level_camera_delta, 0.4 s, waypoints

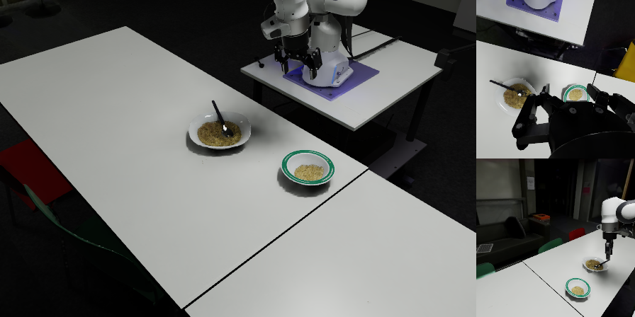R 190 646 1158, 20 97 12, 82 -10 -56, 88. Camera 909, 0 65 76, 100 0 0

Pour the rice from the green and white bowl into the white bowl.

R506518497511493508500
